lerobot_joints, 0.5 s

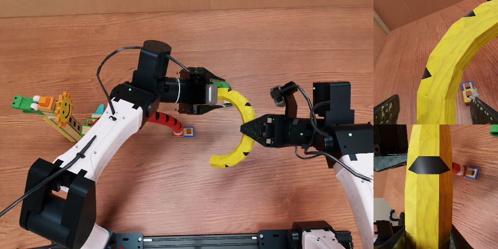R joints 2 67 56 -52 -51 9, 246 -110 241, 27 78 -56, 24 -62 -75, 28. L joints -24 98 69 -10 55 56, 339 -50 231, 8 -93 -36, -93 6 -36, 59. Camera 19 24 908, 34 1 -94, -2 -100 -1
{"right_j1.pos": 2.1, "right_j2.pos": 66.6, "right_j3.pos": 55.9, "right_j4.pos": -51.6, "right_j5.pos": -51.1, "right_j6.pos": 9.2, "right_grip.pos": 30, "left_j1.pos": -23.7, "left_j2.pos": 98.2, "left_j3.pos": 68.9, "left_j4.pos": -9.7, "left_j5.pos": 55.2, "left_j6.pos": 56.1, "left_grip.pos": 64}

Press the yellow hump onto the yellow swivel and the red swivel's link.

{"right_j1.pos": 2.1, "right_j2.pos": 65.9, "right_j3.pos": 55.9, "right_j4.pos": -51.5, "right_j5.pos": -51.2, "right_j6.pos": 9.1, "right_grip.pos": 0, "left_j1.pos": -18.1, "left_j2.pos": 90.4, "left_j3.pos": 66.9, "left_j4.pos": -16.5, "left_j5.pos": 58.0, "left_j6.pos": 59.7, "left_grip.pos": 64}
